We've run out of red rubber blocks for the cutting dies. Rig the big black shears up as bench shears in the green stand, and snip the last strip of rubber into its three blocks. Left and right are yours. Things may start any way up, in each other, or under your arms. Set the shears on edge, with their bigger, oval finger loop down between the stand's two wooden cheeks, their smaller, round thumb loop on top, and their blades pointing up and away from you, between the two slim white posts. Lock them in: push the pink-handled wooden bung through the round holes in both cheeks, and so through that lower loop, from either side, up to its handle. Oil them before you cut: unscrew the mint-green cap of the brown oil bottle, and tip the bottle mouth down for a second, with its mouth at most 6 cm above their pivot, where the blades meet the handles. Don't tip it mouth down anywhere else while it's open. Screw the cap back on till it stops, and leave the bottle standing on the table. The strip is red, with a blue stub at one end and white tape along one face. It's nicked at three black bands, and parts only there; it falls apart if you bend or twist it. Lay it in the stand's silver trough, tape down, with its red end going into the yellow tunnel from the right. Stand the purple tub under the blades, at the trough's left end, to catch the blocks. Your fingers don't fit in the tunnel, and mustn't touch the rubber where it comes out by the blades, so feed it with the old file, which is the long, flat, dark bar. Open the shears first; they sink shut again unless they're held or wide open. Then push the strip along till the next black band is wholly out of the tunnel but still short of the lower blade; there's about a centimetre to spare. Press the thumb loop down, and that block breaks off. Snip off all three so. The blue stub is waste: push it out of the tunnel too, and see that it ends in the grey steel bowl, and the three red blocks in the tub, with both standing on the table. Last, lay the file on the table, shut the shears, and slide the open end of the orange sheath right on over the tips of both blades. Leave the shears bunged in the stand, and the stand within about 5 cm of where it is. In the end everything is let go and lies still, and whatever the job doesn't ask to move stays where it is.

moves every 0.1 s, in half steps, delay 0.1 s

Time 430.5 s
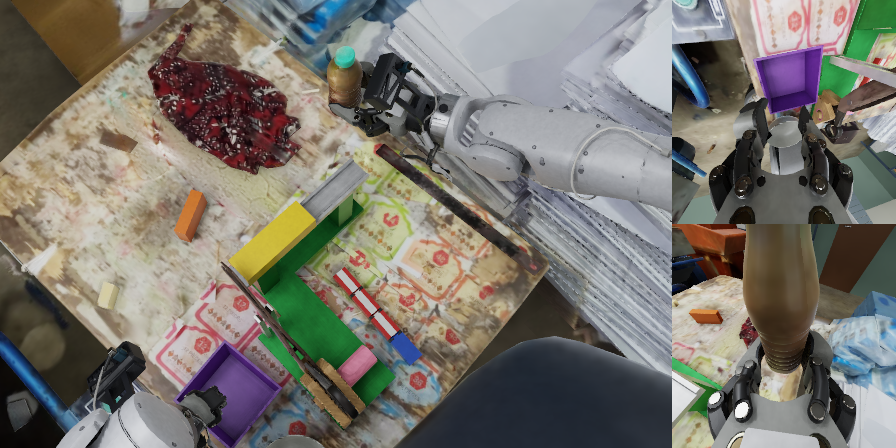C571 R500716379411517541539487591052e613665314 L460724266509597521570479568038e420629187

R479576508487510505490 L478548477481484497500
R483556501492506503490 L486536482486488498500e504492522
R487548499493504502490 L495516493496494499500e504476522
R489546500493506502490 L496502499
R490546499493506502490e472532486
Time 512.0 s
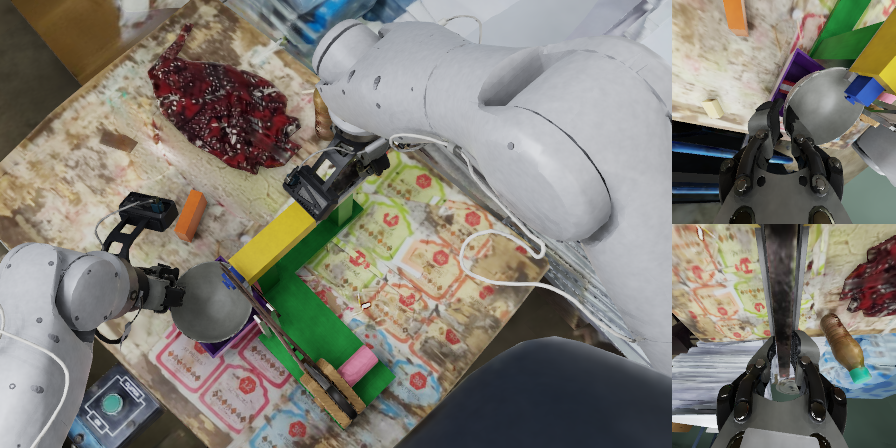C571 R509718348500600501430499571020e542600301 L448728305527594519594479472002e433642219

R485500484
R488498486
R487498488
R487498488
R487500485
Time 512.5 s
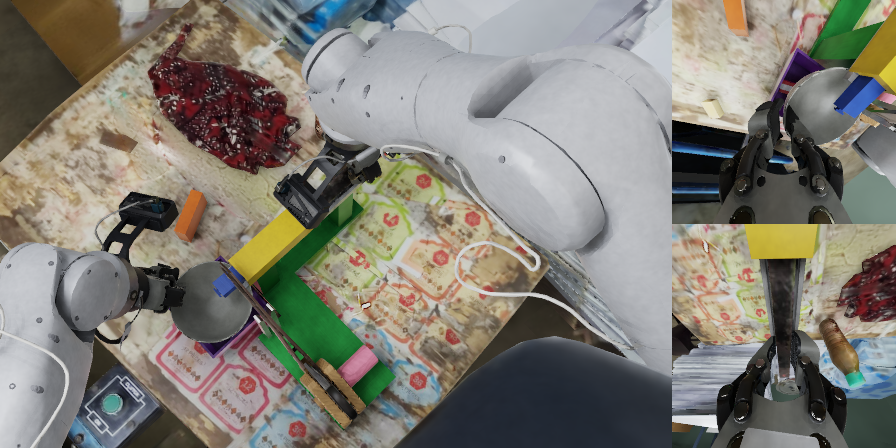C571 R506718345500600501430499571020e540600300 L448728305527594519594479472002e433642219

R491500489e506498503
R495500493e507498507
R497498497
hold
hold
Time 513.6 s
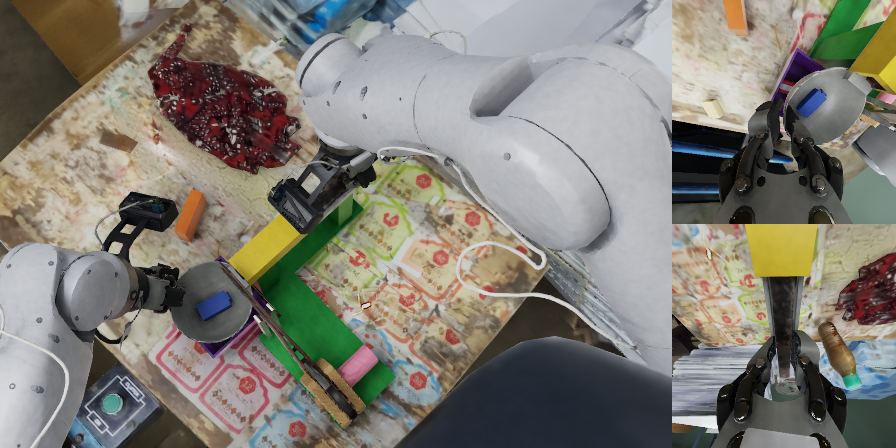C571 R505718344500600501429499570020e541600300 L448728305527594519593479471002e433642218

R543500542 L479502481
R547500546 L485488484503502500498
R550500549 L489474482506504500498
R546500545 L488474486
R546502545 L502482474508508500498
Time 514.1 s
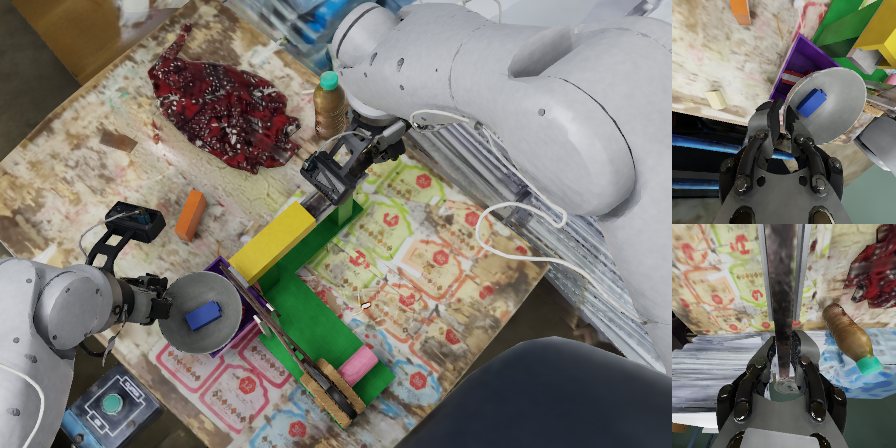C571 R515718354500600501429499570020e548600306 L445725301528594520593479470002e429641213

R550502549 L514486461513514498498
R549502545e535508527 L511492461510512498498
R543500539e532508524 L516498453503506500498
R540500539 L524504438
R540502542 L528508428e480510430
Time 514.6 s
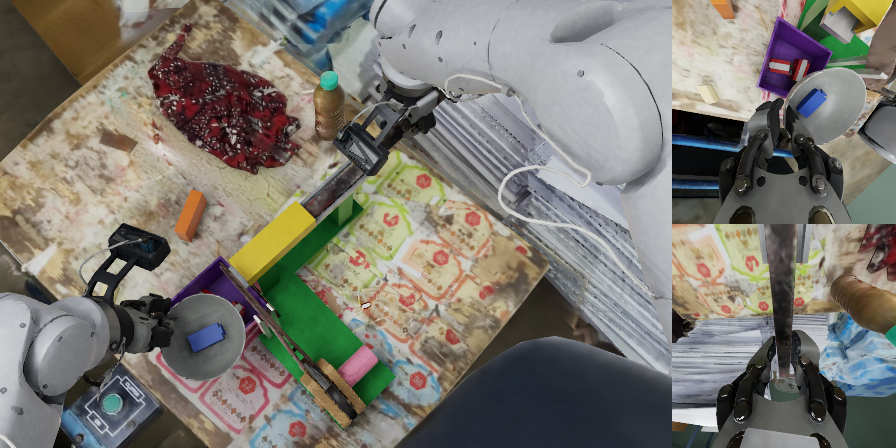C571 R525718363500600501429500570020e554602311 L447722293531592524590480462002e424639203

R536498522500496500490 L528520431499500501498e486518438
R527492500500490500490 L531532436497498503498
R517486491500488500490 L533538441496498504498
R510494471500480500490 L529550448494496503498
R505504450500470500490e493470478 L526560454494496503498
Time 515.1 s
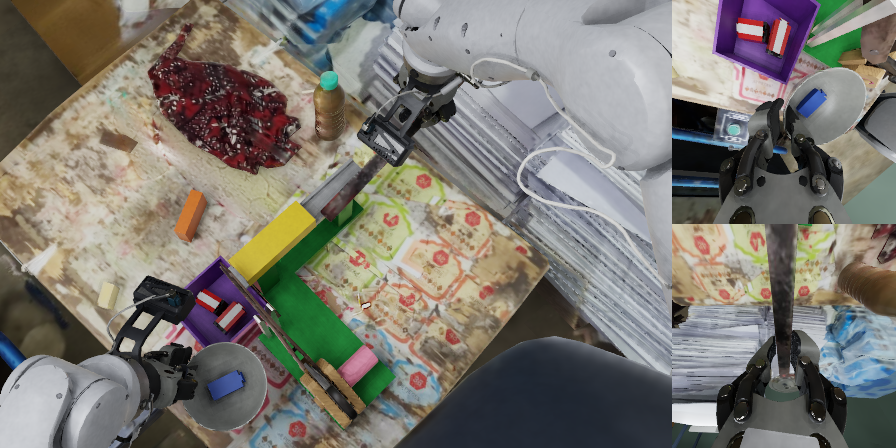C571 R531716366500600501423499564020e559601313 L455728277527593523591482464002e421641190

R502506453500478500490e491476481 L517546467494498503498
R502520456501478499490 L512532481
R505534453501472499490 L503526494
R502534453499476499490 L503522494
R499536453499478499490 L500518494
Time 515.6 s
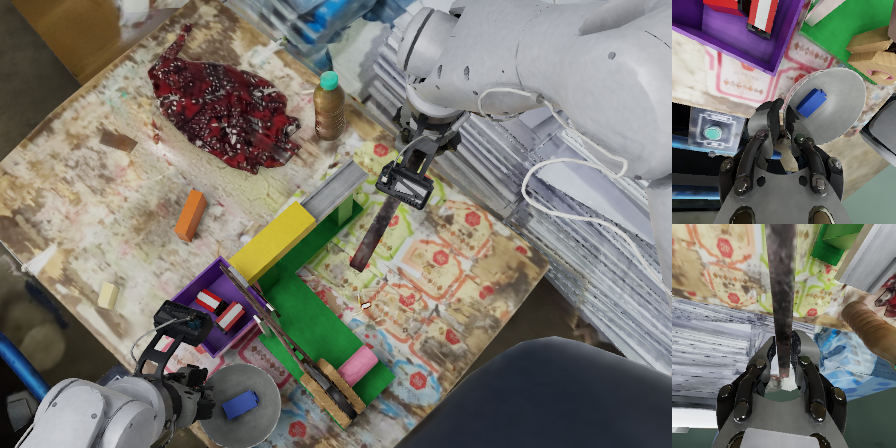C571 R532721354499600501411499545020e557597310 L458737272526594521592483465002e422644189

R498544449500474500490 L500514497
R499544448499476499490 L500514497
R501544449499476499490 L501512499e504514498
R500548446499472499490e490518508 L501512499e504514498
R502544448497476497490e493518507 L501508499
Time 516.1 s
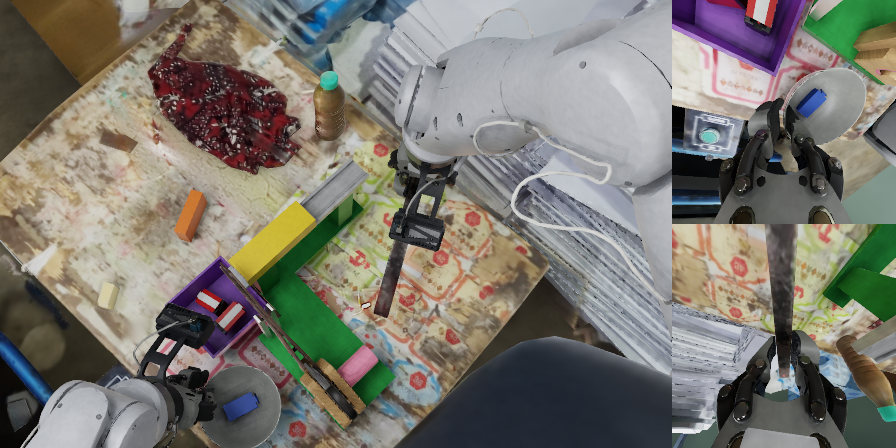C571 R531731344499600502403499524020e554599310 L458740272526594521592483465002e422646189

R499544448497476500490 L501504499
R498546449499474501490 L500502500
R502546448499476499490
R501526469499488499490
R500522476499490499490
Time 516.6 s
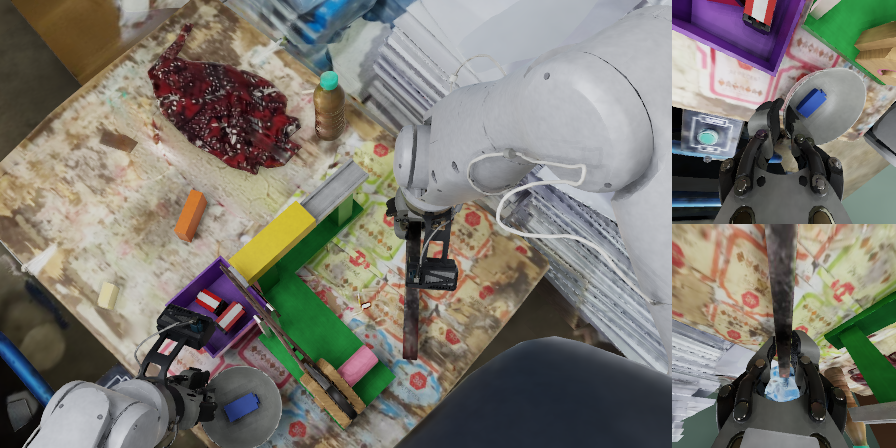C571 R531740332499600501400499504020e551603311 L458741272526594521592482465002e422647189

R499524480500490500490
R502528474499490499490
R502520483499494499490
R501518490
R500518494
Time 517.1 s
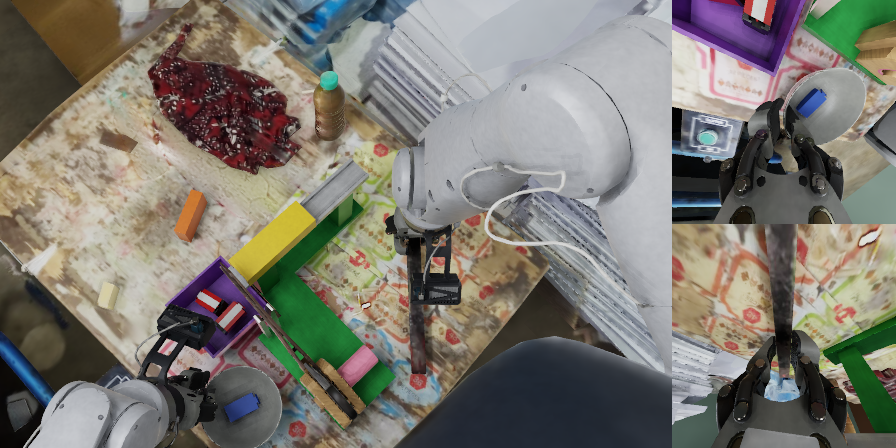C571 R531745328499600501400499498020e549606311 L458741271526594521592483465002e422647189

R498518496500498500490
R497512497
R499512499
R497514500
R499516499
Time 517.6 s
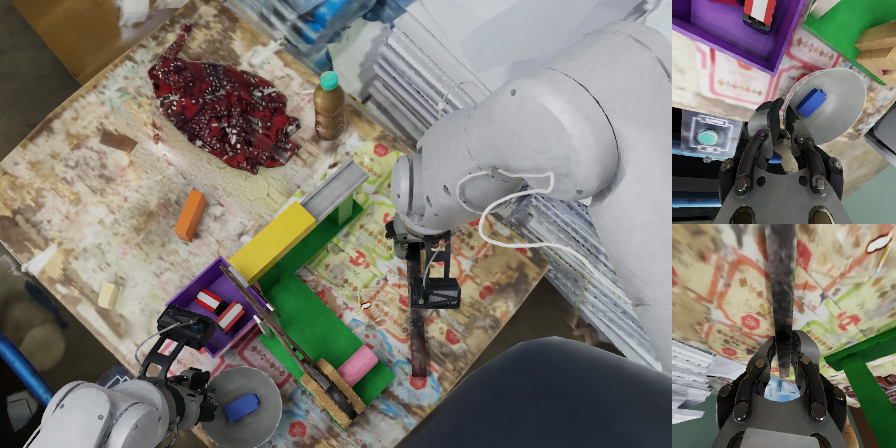C571 R532748328499600501400499497020e548609311 L458741271526594521592483465002e422647189

R499512499e506512508
R499506499e507506507
hold
hold
hold
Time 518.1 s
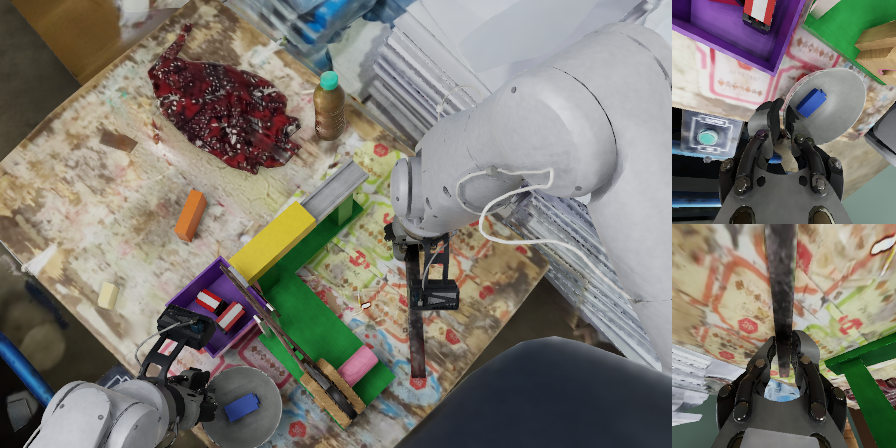C571 R531750328499600501400499497020e549610312 L458741271526594521592483465002e422647189

R501502501500500500520 L500500500500500500520
R501502501500500500520 L500500500500500500520
R500500500500500500517 L500500500500500500516
hold
hold
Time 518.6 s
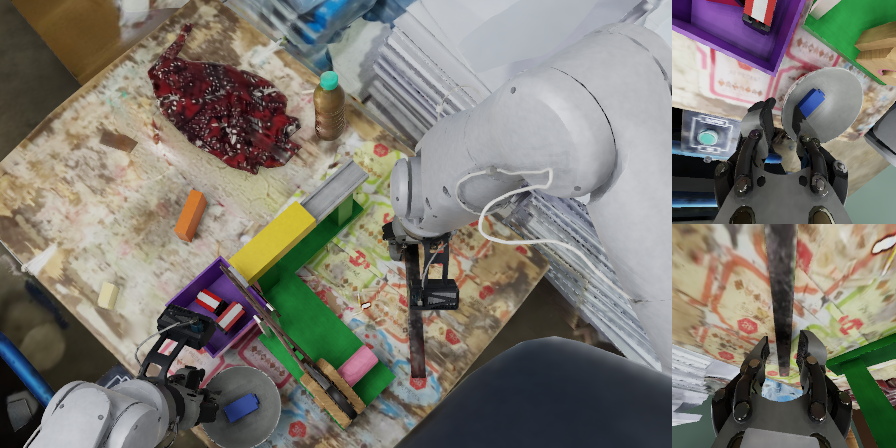C571 R531750328499600501400499497038e549610312 L458741272526594521592483465020e422647189

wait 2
R500466500 L491468492
R500434500 L482436487
R503414508 L472426510504498501500
R512412514 L473438532506498503500
R519420520e545438484 L477464555506498503507
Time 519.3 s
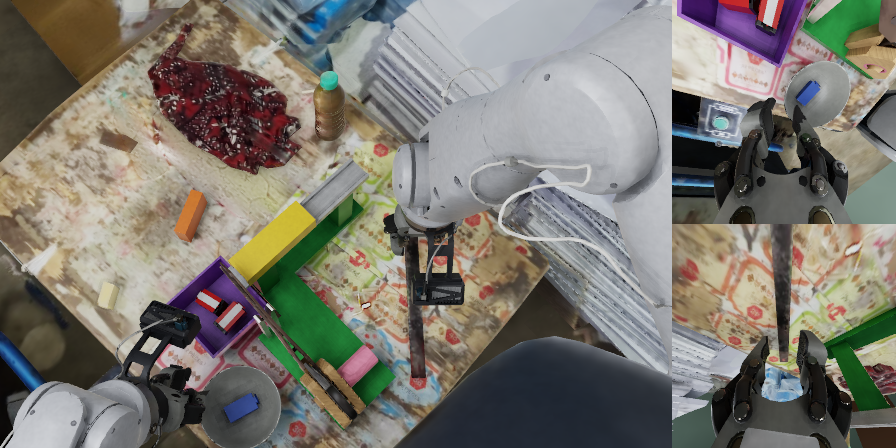C571 R531738327499600500400499496038e552601309 L455730272525594522592483466021e421643186

R522430523e545448487 L480484569509500502507
R519440520 L483494569509500502505e510520542
R521442519 L482500570509498502506e512522541
R522440520 L486504571510498501505
R522440520 L488506570510498504500
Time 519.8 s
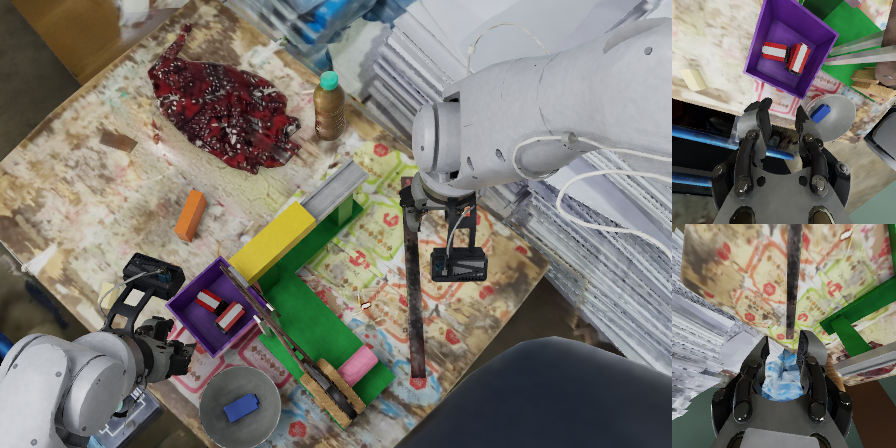C571 R536722331499600500400499496038e561588305 L450727288523593529593488465030e423645195

R522440520 L486508571512498505506
R522440520 L488510573513498504505
R522440520 L488512570514498502500
R515464514e528482490 L489514571514498502506
R507488507e518494501 L489516571514498505506
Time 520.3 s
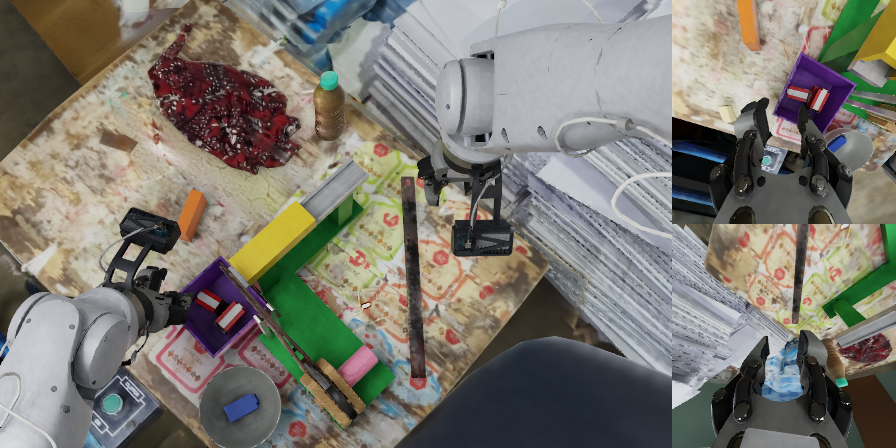C571 R540709335499600500400499496038e567581299 L447729305520590539594494466036e427648205

L492514565514498505500e527530536
L493510540509500502500e519524520
L496510534507498501505
L494510536507498501505
L497510533507498501500
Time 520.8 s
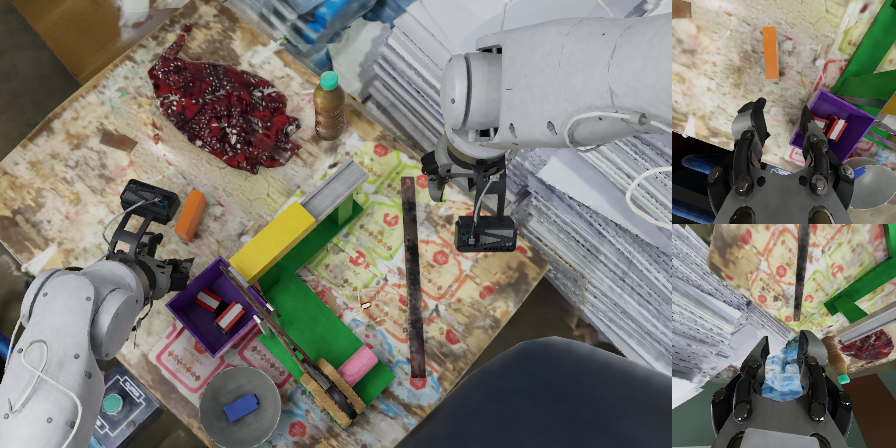C571 R541708336499600501400499497038e569580299 L444732320516585549594501466043e433653213

L495508526506500503500
L495506520504500501500
L496506516504500501500
L496506513
L499506513501500501500
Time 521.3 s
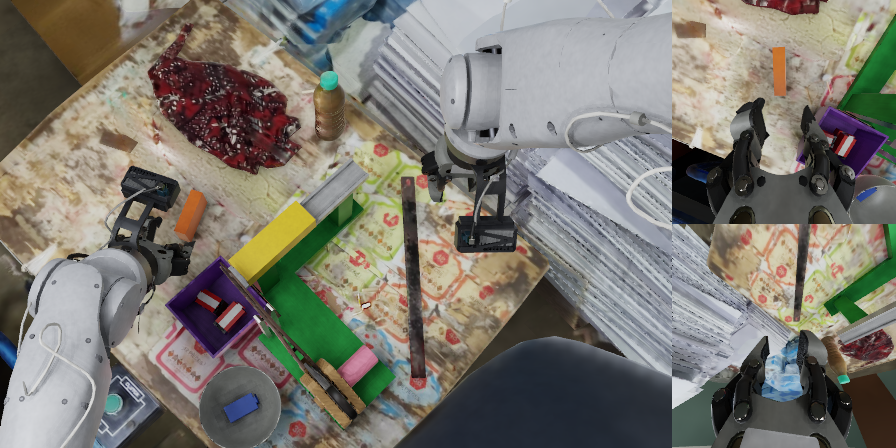C571 R541708336499600501400499497038e569580299 L443733326515583554594504467045e436654217

L499506513503500500500
L498506511503500500500
L497506506
L500504503
hold
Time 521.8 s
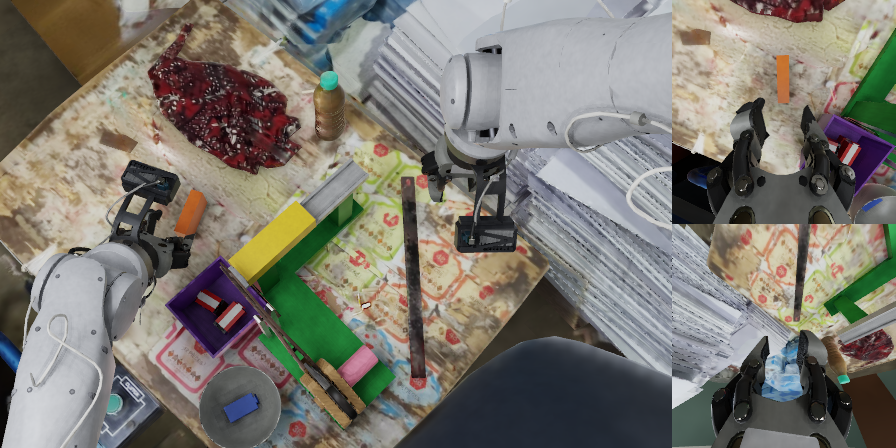C571 R541708336499600501400499497038e569580299 L443734329515582555594505467045e438655219

hold
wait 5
L502516510500498500496
L504530520
L508526515
L505522513
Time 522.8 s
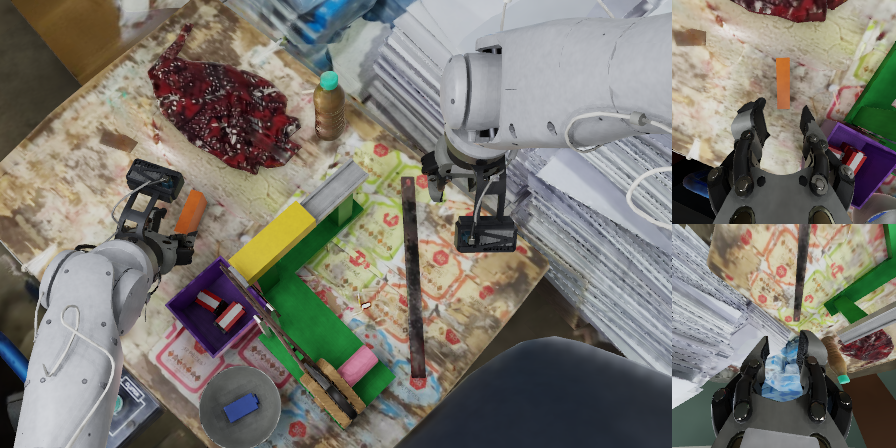C571 R541708336499600501400499497038e569580299 L444738331515582555595505468042e441657223

L501520514
L502520513
L502512507
L500510506
L502510507
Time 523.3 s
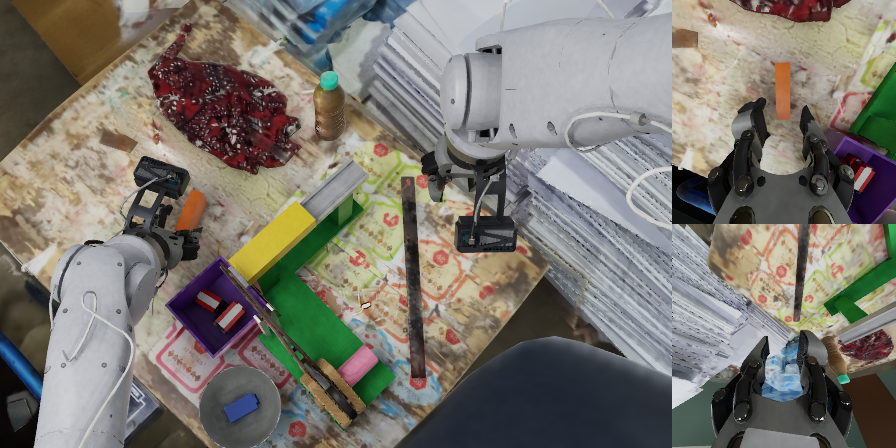C571 R541708336499600501400499497038e569580299 L444742334514582555595505468042e447659227

L503512508
L503512508
L502512507
L499508504500500500460
L499504501500500500460
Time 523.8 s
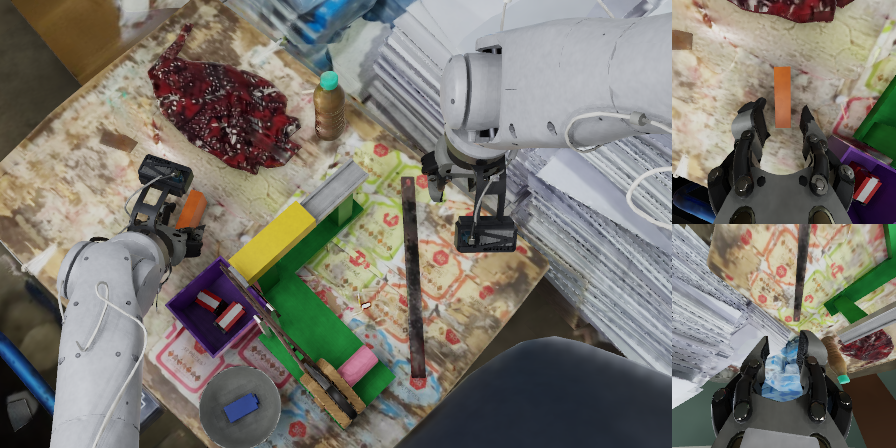C571 R541708336499600501400499497038e569580299 L445744336515582555595505468036e451660230

L500500500500500500470
L500500500500500500480
L500500500500500500480
L499500499500500500480
hold
hold
